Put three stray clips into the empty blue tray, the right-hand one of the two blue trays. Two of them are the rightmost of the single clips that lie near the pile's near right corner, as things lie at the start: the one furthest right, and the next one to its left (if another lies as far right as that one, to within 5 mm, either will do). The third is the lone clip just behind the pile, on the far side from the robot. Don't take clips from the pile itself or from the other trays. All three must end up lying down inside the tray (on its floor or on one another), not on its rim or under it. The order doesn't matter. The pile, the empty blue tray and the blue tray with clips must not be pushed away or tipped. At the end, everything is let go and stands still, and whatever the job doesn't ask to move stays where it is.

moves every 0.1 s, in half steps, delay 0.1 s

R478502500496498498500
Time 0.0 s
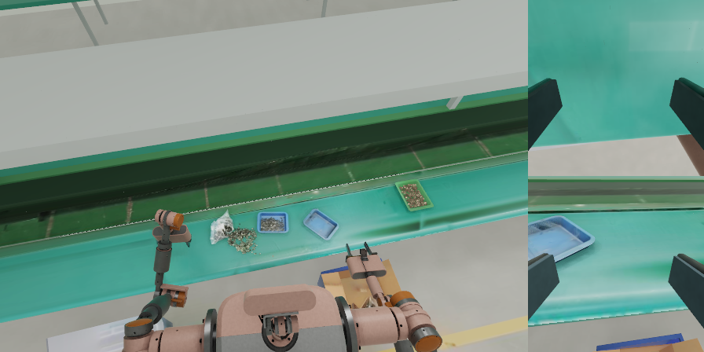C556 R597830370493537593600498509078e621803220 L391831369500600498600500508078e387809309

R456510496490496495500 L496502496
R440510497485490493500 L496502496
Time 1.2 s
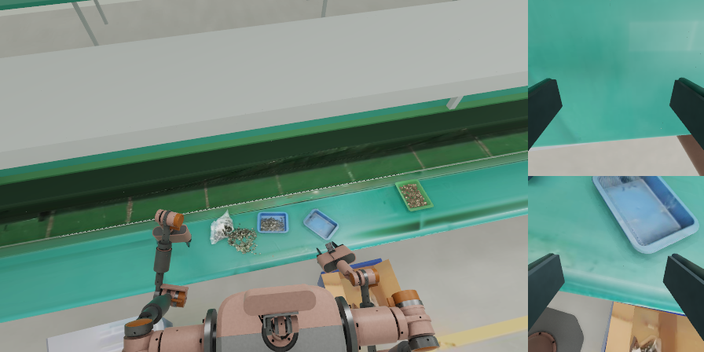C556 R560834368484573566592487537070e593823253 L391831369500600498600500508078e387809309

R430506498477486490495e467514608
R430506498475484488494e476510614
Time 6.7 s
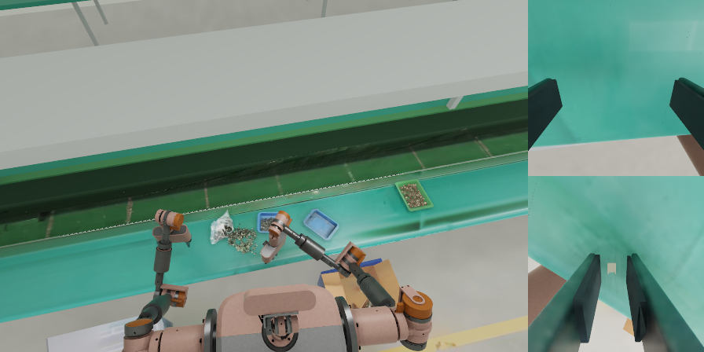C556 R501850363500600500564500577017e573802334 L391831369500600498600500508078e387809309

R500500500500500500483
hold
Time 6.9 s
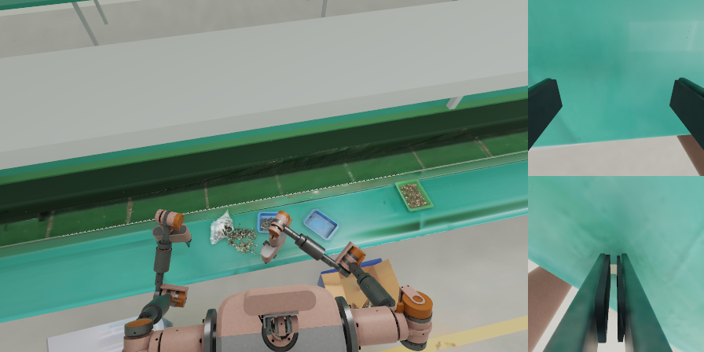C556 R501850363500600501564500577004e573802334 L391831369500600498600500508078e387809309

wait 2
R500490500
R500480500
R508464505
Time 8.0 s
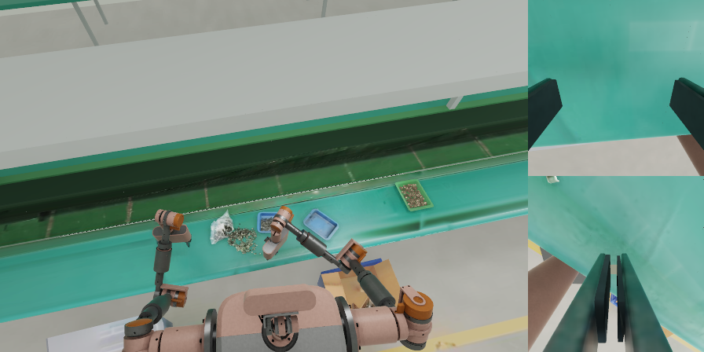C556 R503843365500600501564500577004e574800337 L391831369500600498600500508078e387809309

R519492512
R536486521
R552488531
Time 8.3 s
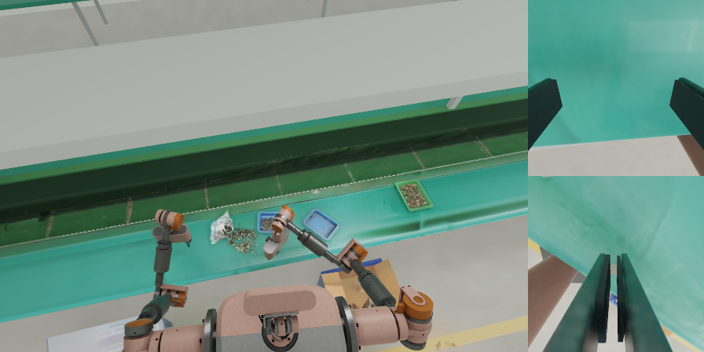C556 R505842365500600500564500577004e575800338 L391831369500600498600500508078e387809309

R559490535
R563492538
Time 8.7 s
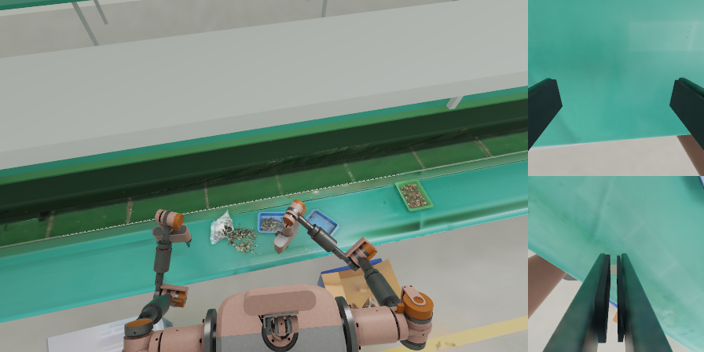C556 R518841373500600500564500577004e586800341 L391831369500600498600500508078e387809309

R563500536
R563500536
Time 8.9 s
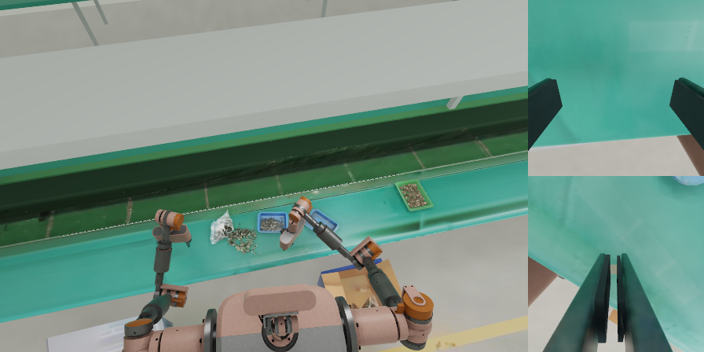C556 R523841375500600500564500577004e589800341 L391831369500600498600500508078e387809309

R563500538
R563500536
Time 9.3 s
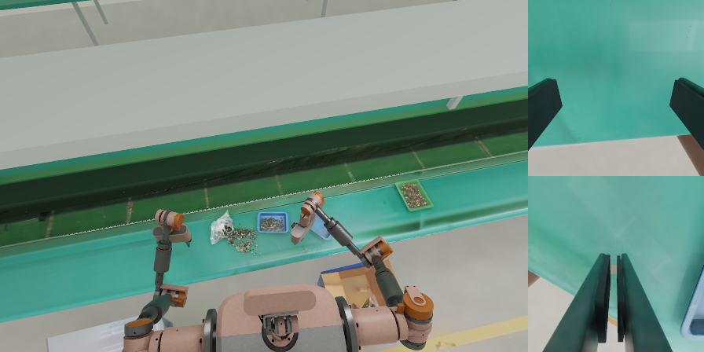C556 R537841383501600500564500577004e600799343 L391831369500600498600500508078e387809309

R561500537e531502495
R561500535
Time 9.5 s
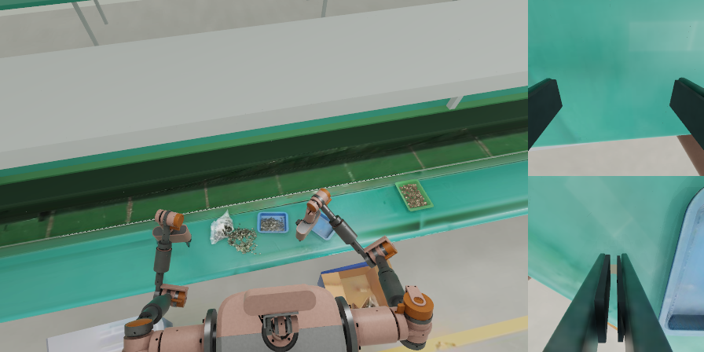C556 R541840386499600500563500578004e602798343 L391831369500600498600500508078e387809309

R563500536
R563502536
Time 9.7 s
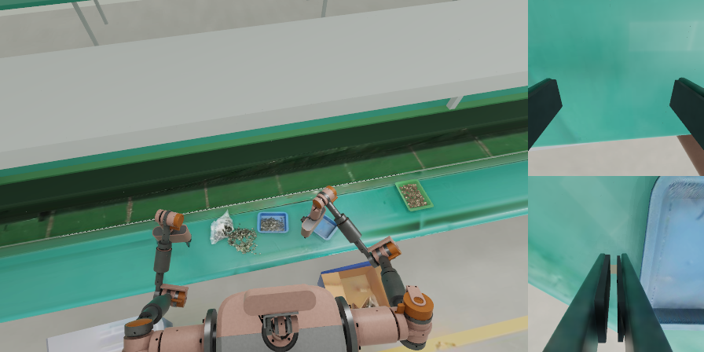C556 R550841391500600500564500577004e607798343 L391831369500600498600500508078e387809309

R561502533
R536502521
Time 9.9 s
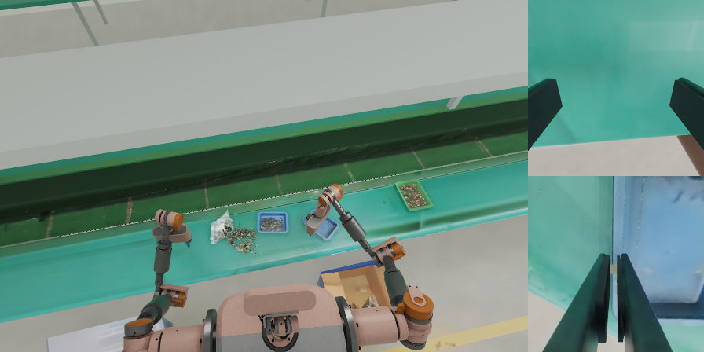C556 R554841393501600500564500577004e610798343 L391831369500600498600500508078e387809309

R530506519
R534512519e511506491
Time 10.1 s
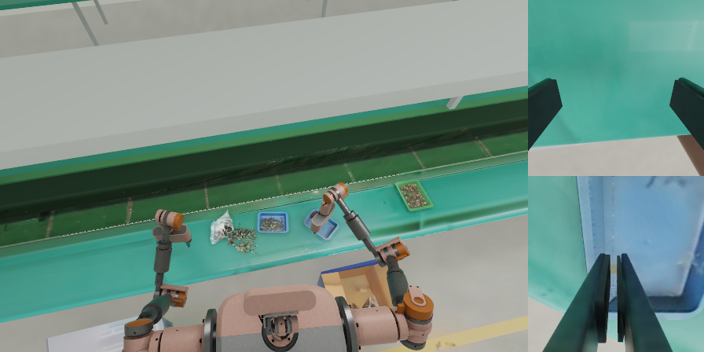C556 R558841395500600500564500577004e613797343 L391831369500600498600500508078e387809309

R534512519e509506491
R521508512
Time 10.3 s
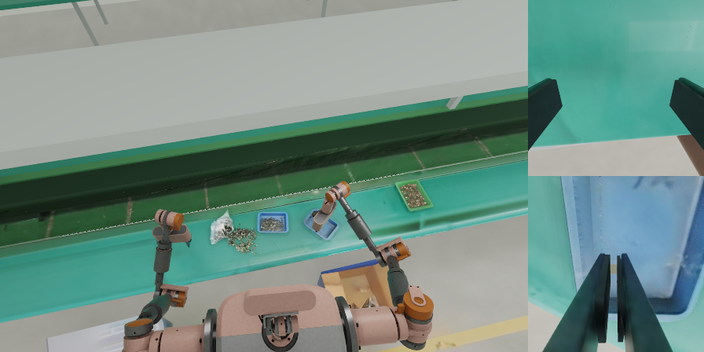C556 R561841398500600500563500577004e613797342 L391831369500600498600500508078e387809309

R511514507
R508518505
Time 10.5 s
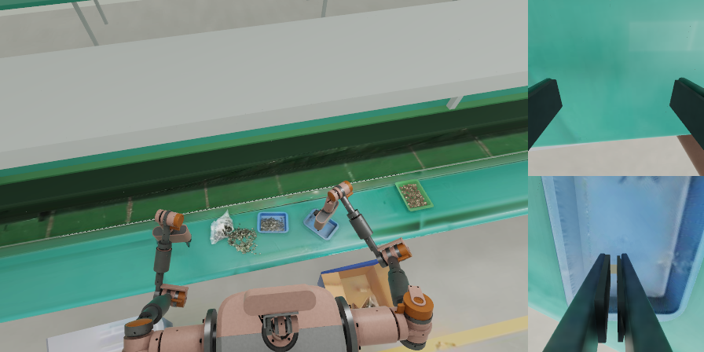C556 R562842399499600500564500577004e614797342 L391831369500600498600500508078e387809309

R508520503
R508516503
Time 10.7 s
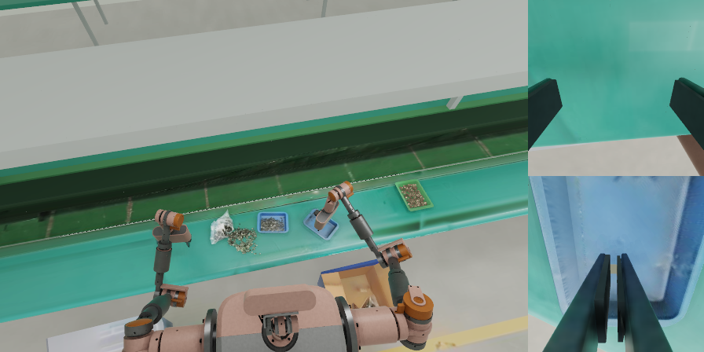C556 R563844399499600500564500577004e614798341 L391831369500600498600500508078e387809309

R506514503
R506512503
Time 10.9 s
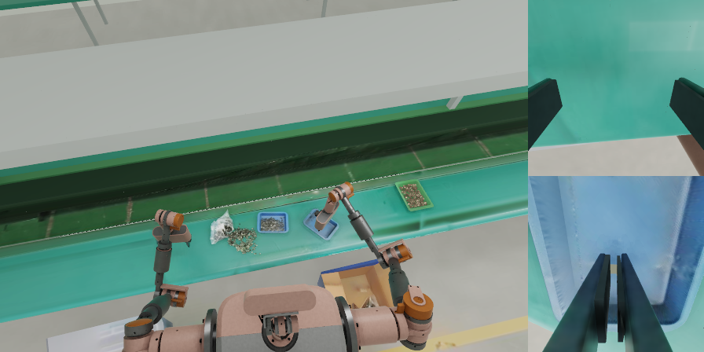C556 R564845400499600500564500577004e615798341 L391831369500600498600500508078e387809309

R506514503
R504512500e495508492
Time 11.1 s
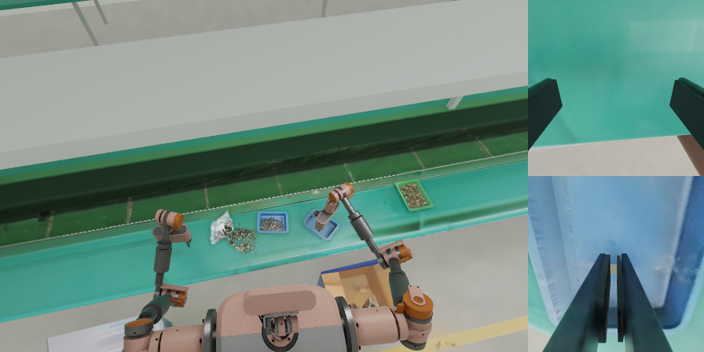C556 R564847400499600500564500577004e615798341 L391831369500600498600500508078e387809309

R502508500500500500521e493508493
R500502500500500500521
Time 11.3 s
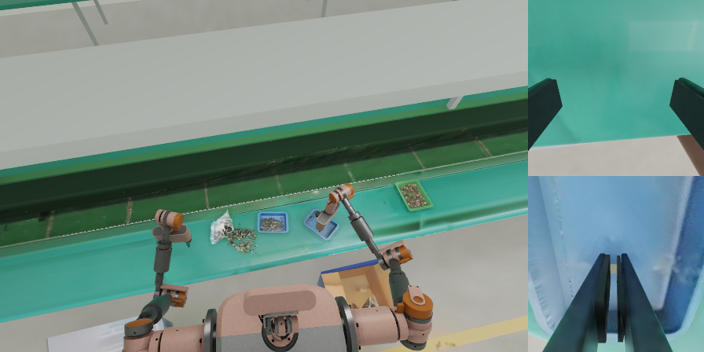C556 R565848400500600501564500577009e615799340 L391831369500600498600500508078e387809309

R500500500500500500510
hold
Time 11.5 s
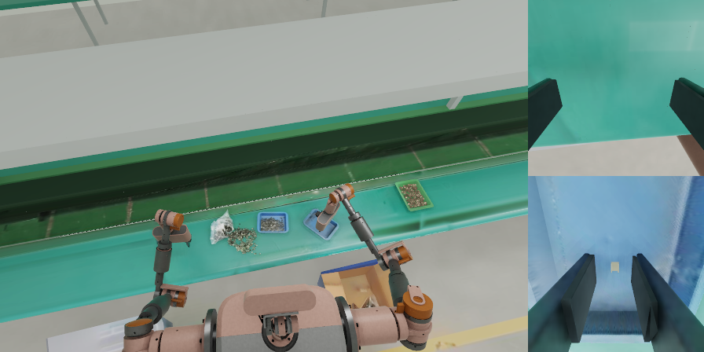C556 R565848400500600501564500577024e615799340 L391831369500600498600500508078e387809309

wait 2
R494480497
R488460495
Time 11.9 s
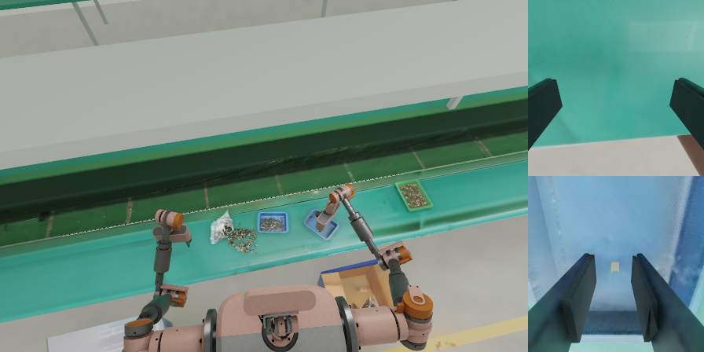C556 R565848399500600500564500577024e614799340 L391831369500600498600500508078e387809309

R469460487500496502500
R451466482500492502500
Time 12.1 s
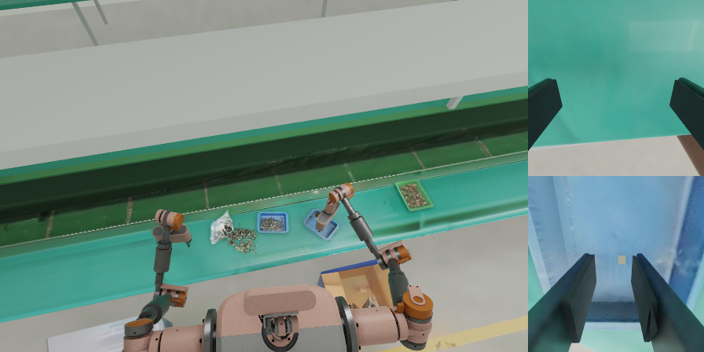C556 R564845399500600500564500577024e613799340 L391831369500600498600500508078e387809309

R440480477500492500500
R436488474500494500500
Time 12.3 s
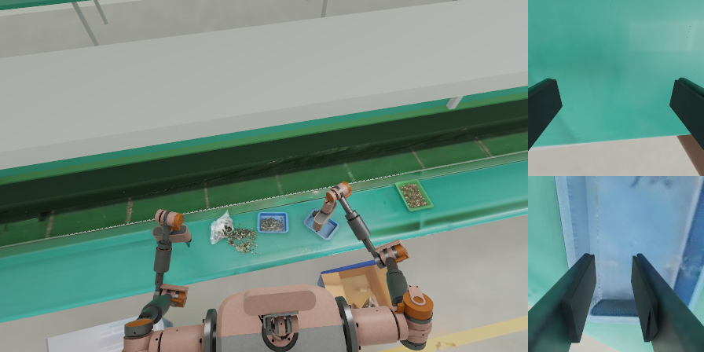C556 R557841396499600500562501579024e609798342 L391831369500600498600500508078e387809309

R436496472500494500500
R436498474500492500500
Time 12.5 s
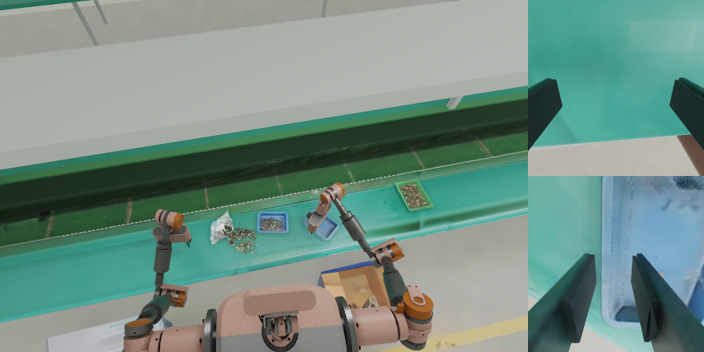C556 R552841394499600499561501580024e606799342 L391831369500600498600500508078e387809309

R436500474500492500500e446510493
R436498472500494500500e445512491
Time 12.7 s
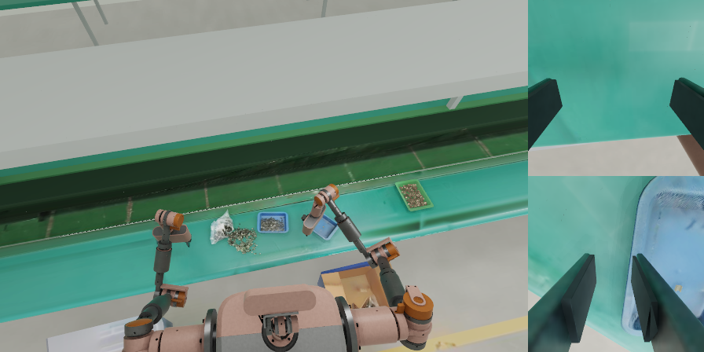C556 R546840392499600500558501581024e602799342 L391831369500600498600500508078e387809309

R434498472500494500500
R434500472500494500500
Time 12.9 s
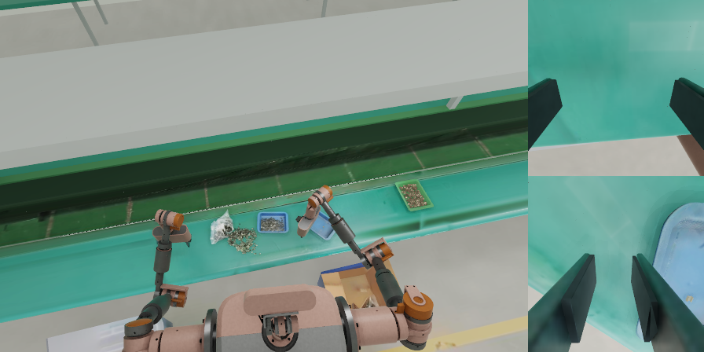C556 R537839389499600500556500583024e595800341 L391831369500600498600500508078e387809309

R434500472500494500500
R436500472500492500500
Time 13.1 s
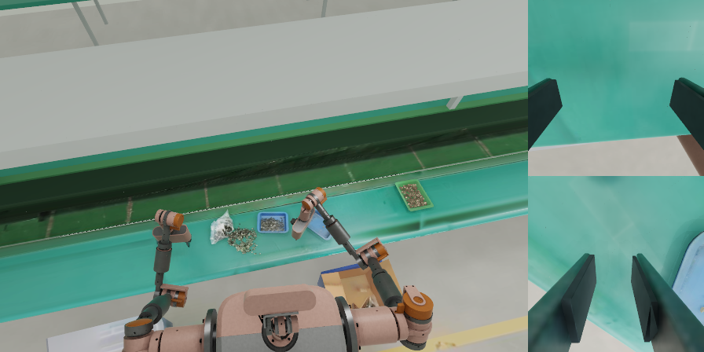C556 R531840386499600500555501584024e591800341 L391831369500600498600500508078e387809309

R436500472500492500500
R436500472500494500500
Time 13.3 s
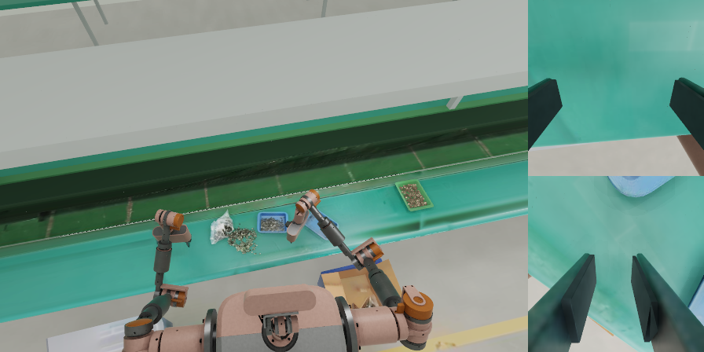C556 R525840382499600499552501585024e586800340 L391831369500600498600500508078e387809309

R434500472500494500500
R434500472500492500500
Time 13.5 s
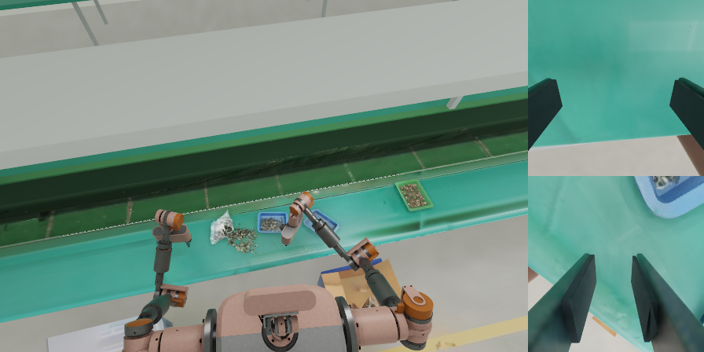C556 R518840379499600499551501586024e581799340 L391831369500600498600500508078e387809309

R436500472500492500500
R436500472500494500500
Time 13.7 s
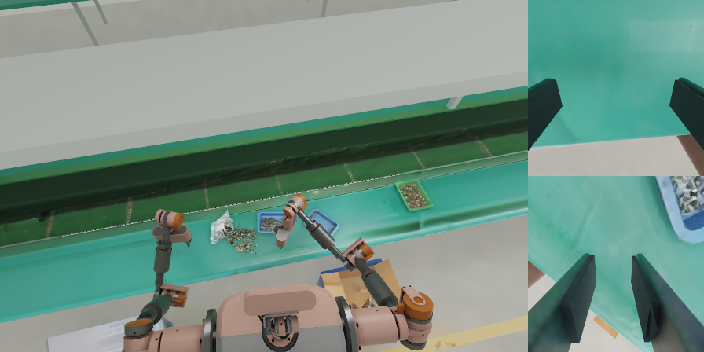C556 R513840377499600499549501587024e578799339 L391831369500600498600500508078e387809309

R436498472500494500500
R436498472500494500500
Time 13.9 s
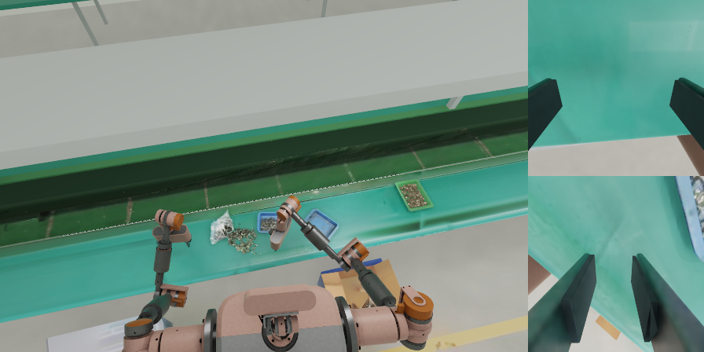C556 R507840375499600499547501588024e573798339 L391831369500600498600500508078e387809309

R436500472500494500500
R436502472500494500500
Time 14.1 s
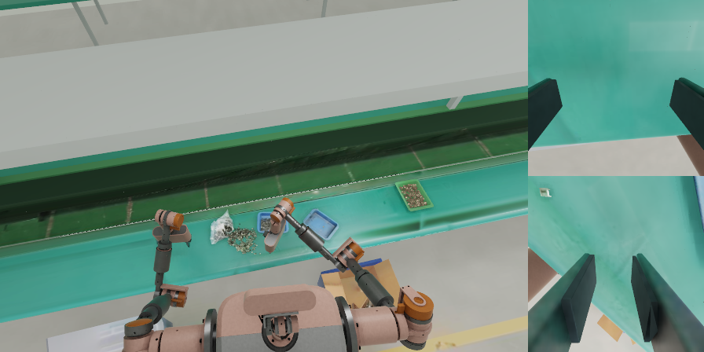C556 R499840371499600499545501589024e567797337 L391831369500600498600500508078e387809309

R461502485e480484504
R469506487500496500500e485486507
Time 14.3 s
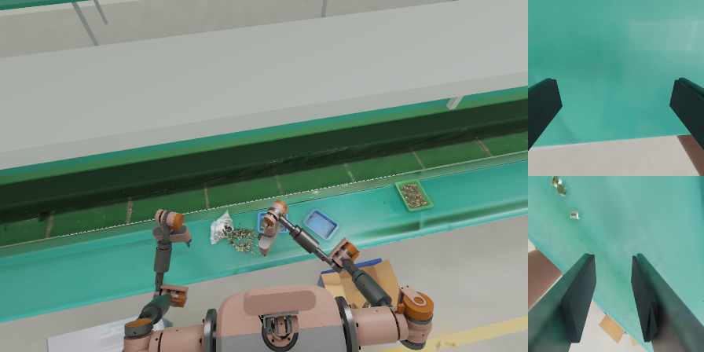C556 R495840369499600499544501590024e564796337 L391831369500600498600500508078e387809309

R467510487
R467512487
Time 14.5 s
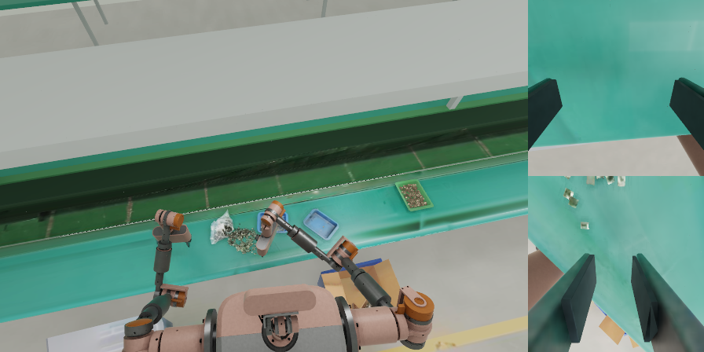C556 R492841369499600499543501590024e563794338 L391831369500600498600500508078e387809309

R475506488
R487512493
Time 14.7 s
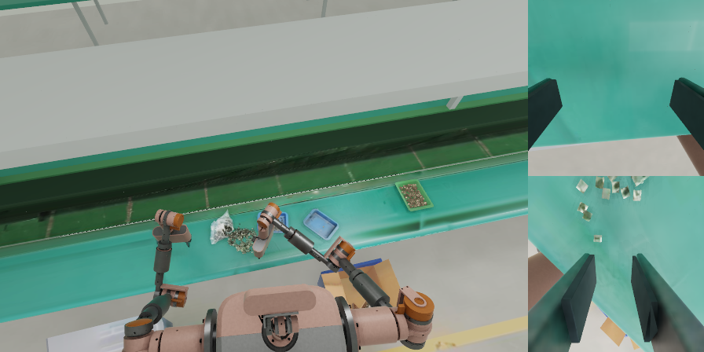C556 R488842367499600499542501591024e560794337 L391831369500600498600500508078e387809309

R492516495
R494516497
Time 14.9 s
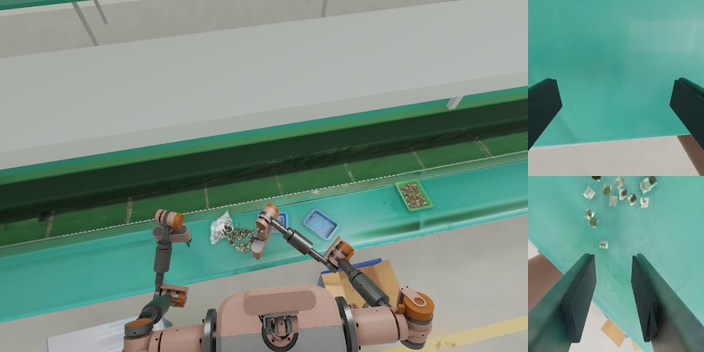C556 R488843367499600499542501591024e560794336 L391831369500600498600500508078e387809309

R494514497e503496508
R494514497e503494508
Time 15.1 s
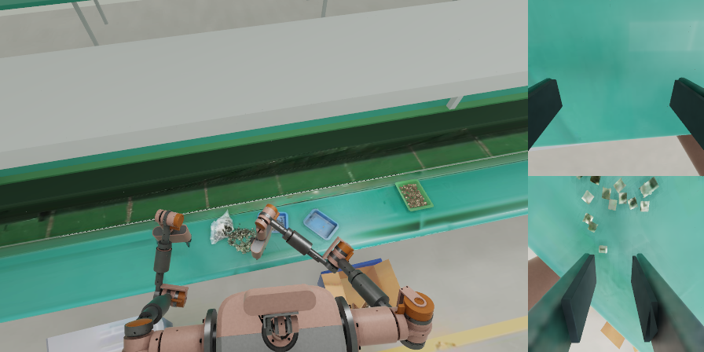C556 R487844367499600500543501590024e559794336 L391831369500600498600500508078e387809309

R496514498
R496512498
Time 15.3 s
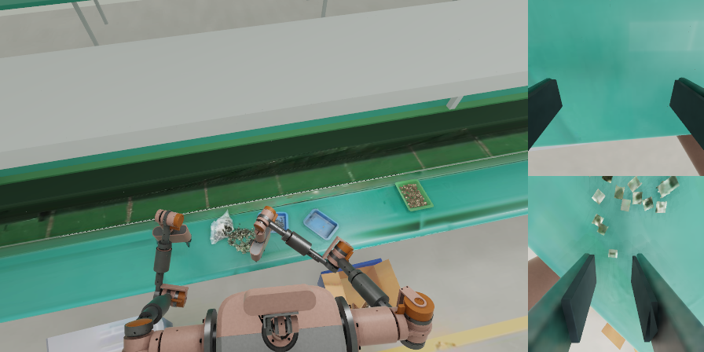C556 R486846366499600499542501591024e559794337 L391831369500600498600500508078e387809309

R496510498
R498506500
